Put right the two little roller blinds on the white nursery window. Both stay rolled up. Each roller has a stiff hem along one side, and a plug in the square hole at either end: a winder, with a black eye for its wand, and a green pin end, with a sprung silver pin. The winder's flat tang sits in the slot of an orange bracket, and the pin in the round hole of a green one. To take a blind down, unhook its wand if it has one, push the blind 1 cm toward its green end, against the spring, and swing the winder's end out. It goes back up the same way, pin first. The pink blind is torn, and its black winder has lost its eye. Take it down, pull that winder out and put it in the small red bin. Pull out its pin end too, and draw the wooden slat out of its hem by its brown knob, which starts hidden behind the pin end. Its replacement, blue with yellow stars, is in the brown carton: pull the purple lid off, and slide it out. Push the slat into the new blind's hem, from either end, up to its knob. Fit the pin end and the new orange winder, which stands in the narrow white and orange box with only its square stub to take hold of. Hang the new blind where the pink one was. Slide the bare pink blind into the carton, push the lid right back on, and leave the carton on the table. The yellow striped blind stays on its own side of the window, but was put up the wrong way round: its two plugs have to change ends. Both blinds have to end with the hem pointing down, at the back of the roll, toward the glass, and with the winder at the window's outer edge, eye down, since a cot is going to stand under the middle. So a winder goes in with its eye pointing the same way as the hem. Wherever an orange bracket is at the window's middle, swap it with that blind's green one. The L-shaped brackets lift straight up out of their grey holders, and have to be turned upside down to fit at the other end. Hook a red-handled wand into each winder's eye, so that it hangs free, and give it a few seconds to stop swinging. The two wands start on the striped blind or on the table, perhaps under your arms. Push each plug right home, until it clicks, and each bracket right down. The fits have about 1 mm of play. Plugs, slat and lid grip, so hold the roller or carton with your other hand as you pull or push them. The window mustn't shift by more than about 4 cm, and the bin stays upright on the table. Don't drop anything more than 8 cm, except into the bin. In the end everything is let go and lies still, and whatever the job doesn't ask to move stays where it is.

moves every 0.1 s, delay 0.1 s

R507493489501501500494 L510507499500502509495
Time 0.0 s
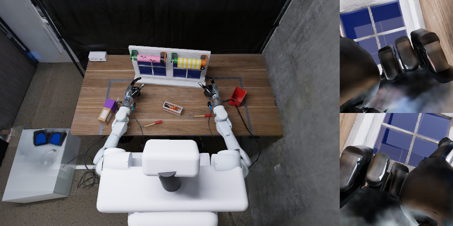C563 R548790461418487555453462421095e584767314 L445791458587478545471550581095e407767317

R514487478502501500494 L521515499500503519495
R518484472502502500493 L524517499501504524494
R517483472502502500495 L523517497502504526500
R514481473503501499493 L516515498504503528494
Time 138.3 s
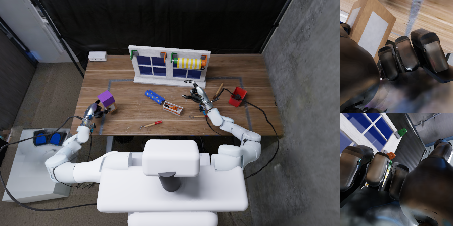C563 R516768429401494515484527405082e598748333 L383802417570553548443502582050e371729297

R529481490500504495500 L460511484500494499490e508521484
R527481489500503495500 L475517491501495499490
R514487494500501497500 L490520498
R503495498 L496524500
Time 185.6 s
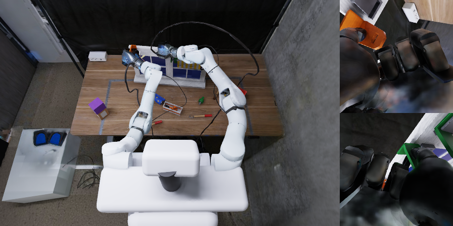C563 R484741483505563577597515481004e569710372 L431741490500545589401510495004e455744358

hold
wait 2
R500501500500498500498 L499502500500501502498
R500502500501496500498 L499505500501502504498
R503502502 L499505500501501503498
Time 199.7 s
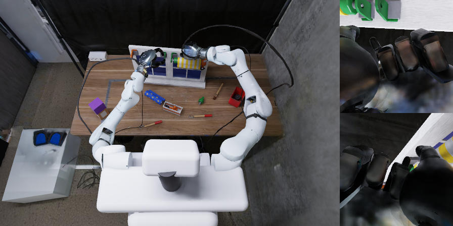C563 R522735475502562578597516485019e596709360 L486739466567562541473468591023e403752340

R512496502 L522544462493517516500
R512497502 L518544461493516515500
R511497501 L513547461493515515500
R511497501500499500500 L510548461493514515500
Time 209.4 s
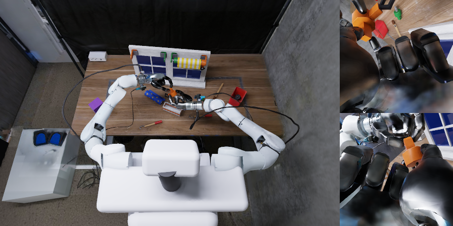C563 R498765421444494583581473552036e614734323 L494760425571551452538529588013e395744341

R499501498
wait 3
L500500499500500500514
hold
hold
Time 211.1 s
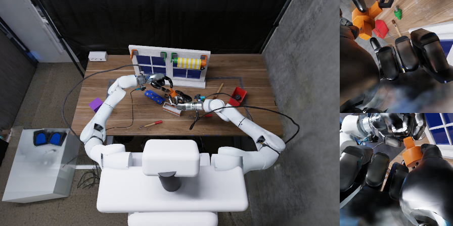C563 R498766420444495583581474553036e614734323 L493760425571551452538529588024e395744341

L480482516
L479483515
L473489523504498502505
L468493531507497505505
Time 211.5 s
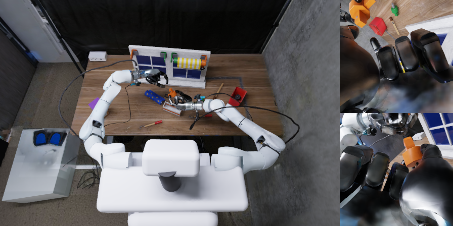C563 R498766420444495583581474553036e614734323 L485755431571552453538528588026e394741344

L467508537513495510508
L469520540518493514506
L472531535521495517509
L474534531522497518507
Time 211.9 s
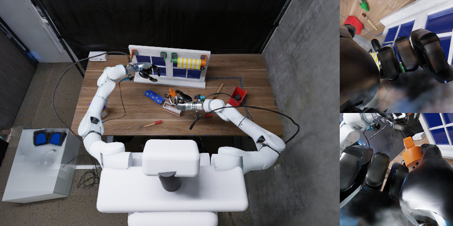C563 R498766420444495583581474553036e614734323 L472760447563572472527513595035e394737347

L479536522522500518509
L482538516522503518507
L488542506521507518509
L491544499519509517506
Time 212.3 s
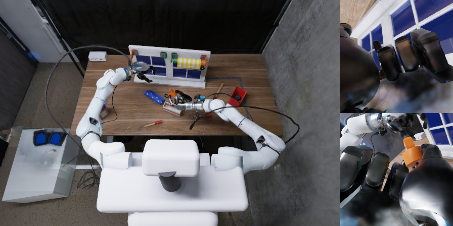C563 R498766420444495583581474553036e614734323 L463774457541591501528486595046e392737345

L496549490515512515500
L500552484513514515500
L501556479509513512500
L503557476505512509500
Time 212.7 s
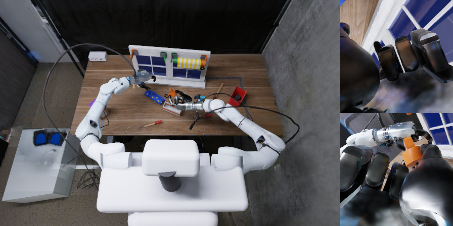C563 R498766420444495583581474553036e614734323 L460793454521596520548472583050e392739343

L502549483501507505500
L503539491499503501500
L501520497
L500508498
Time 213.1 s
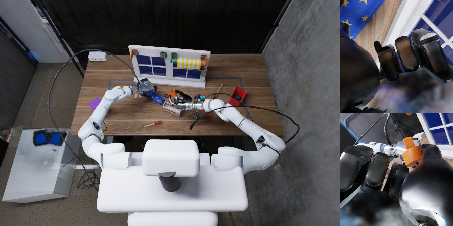C563 R498766420444495583581474553036e614734323 L461810449517596521557473578050e394741342

hold
hold
L502500500
L502500500
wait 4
L500507499
L500515499
L499520499
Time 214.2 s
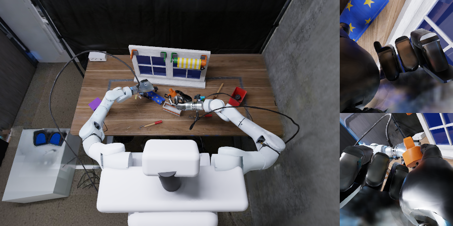C563 R498766420444495583581474553036e614734323 L461812449517596521557473577050e395742343

L499520499
L499516500
L498513500
L498509501
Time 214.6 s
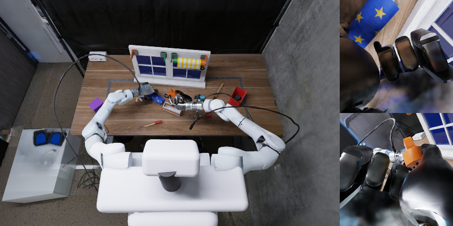C563 R498766420444495583581474553036e614734323 L461819449517596520557473577050e397744344

L498507501
L500503500500499501488
L501502499500499501488
L502500499500500500471
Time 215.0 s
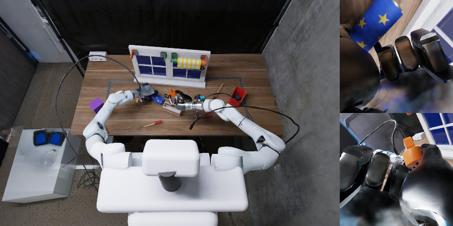C563 R498766420444495583581474553036e614734323 L461822449516596520557474578043e398744344

L499500500500500500475
L499500500500500500476
L499500500500500500476
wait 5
L499487500
L499475500
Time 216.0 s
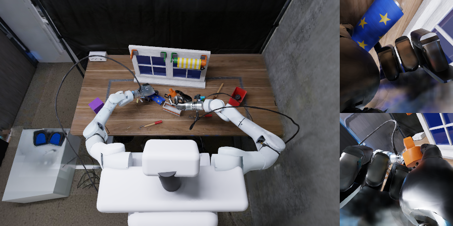C563 R498766420444495583581474553036e614734323 L461821448516597520557474578040e397744344

L501466503
L503465502
R498498500496501504490 L500472501
R495496501492502509490 L497478501
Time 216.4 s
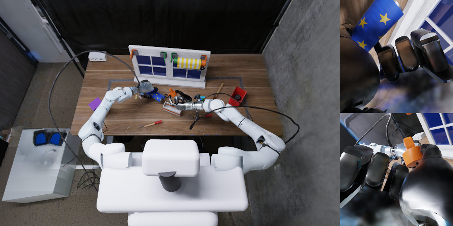C563 R498765420445495583581475553036e614735323 L461810448516597520557474578040e393742342

R493496502487504513490 L495485500501500499490
R493496501484505515490 L496487501501499498490
R492495501482505516490 L498489500501499497490
R493496501481505516490 L500489499501500496490
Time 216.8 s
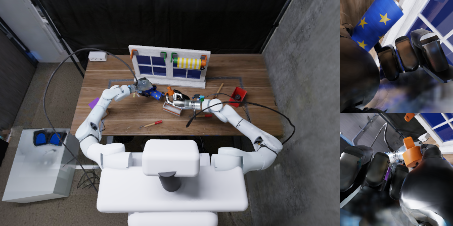C563 R494762420449501586586502550036e612738323 L459805448518596521556473578040e391740341

R494496502481505517490 L502489500502500495490
R494496501480505518490 L503489500502499495490
R495497501478505518490 L505491499501499495490
R496498501478504519490 L508490500502499495490
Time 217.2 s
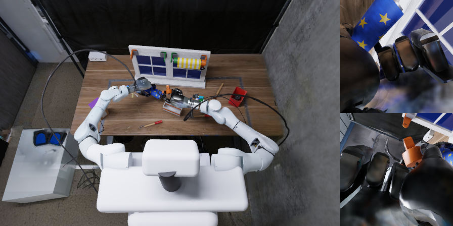C563 R491759421454514588584538538036e609743322 L460801448524595522554468578040e390740339

R496497501478504519490 L509489500502499494490
R497499501477504520490 L510489499502499494490
R498499500476503520490 L510490500502499494490
R498500500476502520490 L512490499503499493490
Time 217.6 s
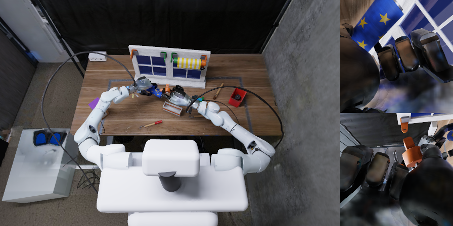C563 R489757421452528583569570516036e607747320 L463798447530592524550463578040e389742337

R499500500476502520490 L513490499503498492490
R500500500476502521490 L514490498502498492490
R500500499476501521490 L513489498502499492490
R501500499476501521490 L512488499503498492490
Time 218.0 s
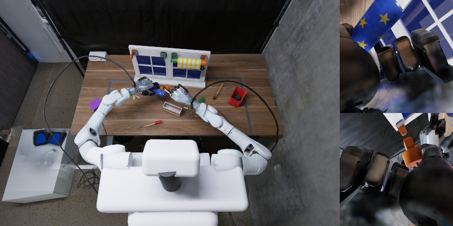C563 R488755421443539572544589486036e604752317 L468795446539588528544455578040e389744334

R502499500477500521490 L511489499503497492490
R502499499477500522490 L512489498502498491490
R504498500477500523490 L511488498502498491490
R505499499477499523490 L508488499503497491490
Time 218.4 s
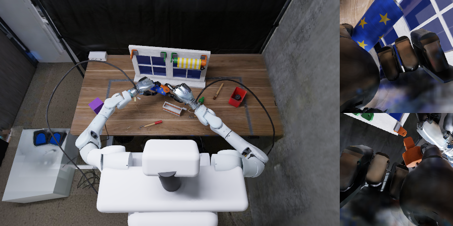C563 R489753421431541560518590459036e601756314 L471791446547583531537449578040e390746332

R507498501478499524490 L507488499503496491490
R508498502479499524490 L508488498503496491490
R510499503480499524490 L507487498503496491490
R512499504480500525490 L505487498503496490490
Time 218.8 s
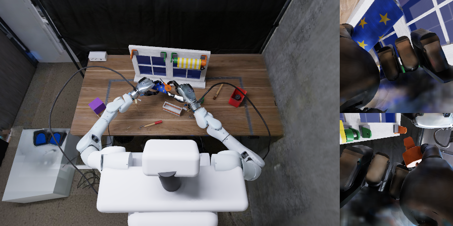C563 R491751421415528545486570430036e597761309 L474787445556574538525442577040e391750327

R515499505480500526490 L503487498503495490490
R516500505481499526490 L502487498503494490490
R519503508482500526490 L501486497504493489490
R520505509482501527490 L500486497504493489490
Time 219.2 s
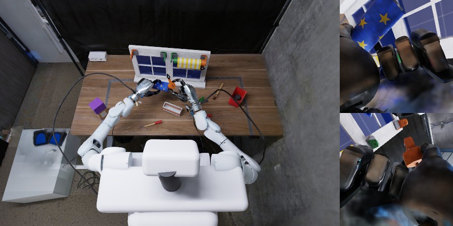C563 R497749424408505539466538414036e592765304 L475782445562564545511436576040e392754322

R516511511483501527490 L499485496504491488490
R511515513485501526490 L499481496505489486490
R496519513491500515490 L500485495503491489490
R482521510496500505490 L500490496501495494490
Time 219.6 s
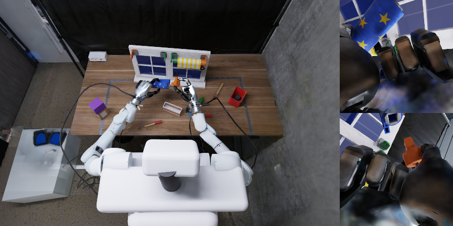C563 R503752429411480541457504410036e584770302 L474776443565550557490432572040e395759316

R486512506 L499493499501498497490
R495504501 L500495501
L500497501
L500498501
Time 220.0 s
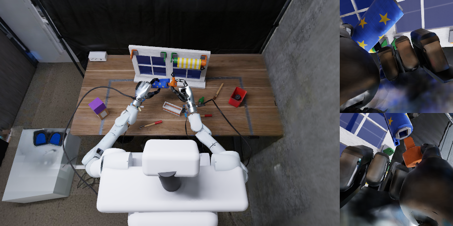C563 R499756431412478542457501410036e579772304 L474775443565548559485432571040e396761313

L500498500
L500497500
L500498500
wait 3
R498502501
R497504501
R496504501
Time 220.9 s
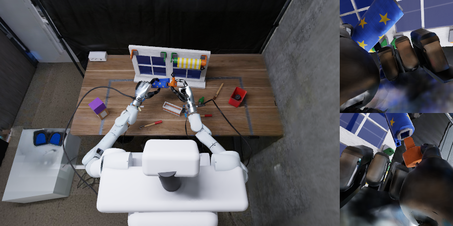C563 R498757431412478542457501410036e579772304 L474774443565547559485431571040e396761313

R496503502499500499490
R496502502
R496501502
R495502502
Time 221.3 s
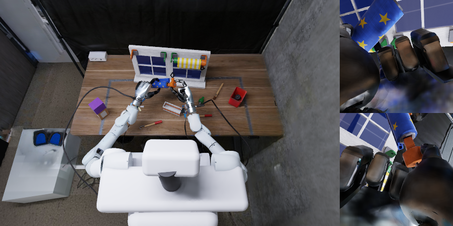C563 R497758431412480542457501410036e578772304 L474774443565547559485431571040e396761313

R495503503
R496502502
R496502502
R497502501
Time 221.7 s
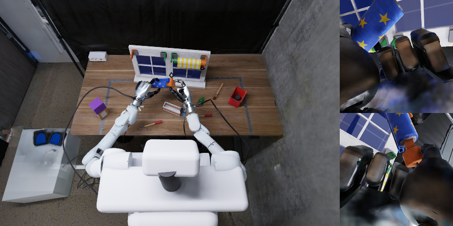C563 R496759432412480542457501410036e577772305 L474774443565547559485431571040e396761313

R498501501
hold
hold
R497501502
R494503503
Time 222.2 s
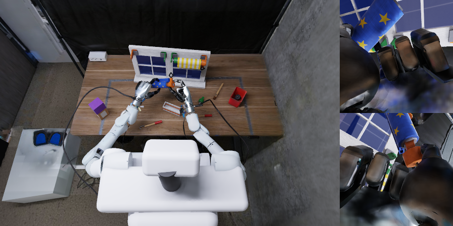C563 R495760432412480542457501410036e576772306 L474774443565547559485431571040e396761313

R493504503
R493506503
R493506503
R493506503
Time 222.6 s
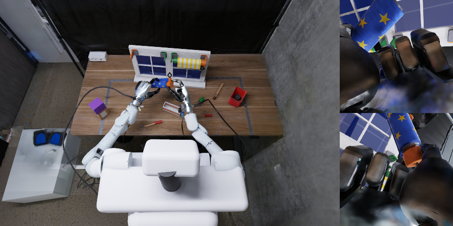C563 R493761433412479542457501410036e574773307 L474774443565547560485431571040e396761313

R493506503
R493505503
R495504502
R497504501 L503499499
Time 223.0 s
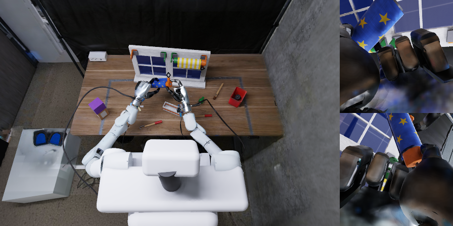C563 R491762435412479542457501410036e572773309 L473774443564547560484431571040e396761313

R497504500 L503499498
R497504500 L503499498
R497504500 L503499498
R497504500 L503500498
R497504500 L503500498
R497504500 L503499498
R497504500 L503499498
R497504500 L503500498
R497504500 L503500498
R497504500 L503499498
R497504500 L503499498
R497504500 L503500498
R497504500 L503500498
R497504500 L503499498500500500514
R497504500 L503500498
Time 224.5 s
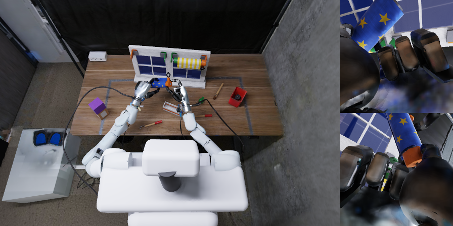C563 R491762435412479542457501410035e572773309 L473774443564547560484432571040e396761313

R497504500 L503499498500501500496
L496503503500499500490
L494502504
L495502504
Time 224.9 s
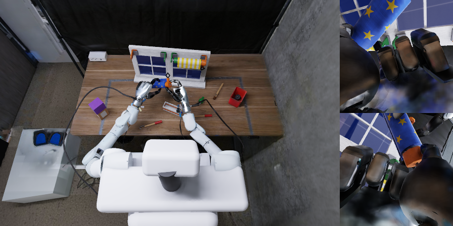C563 R490764435412480542457501410035e572773309 L475774442566546559485431571040e396761313

L495502503
L496501502
L496501502500499501514
L496501502500500500514
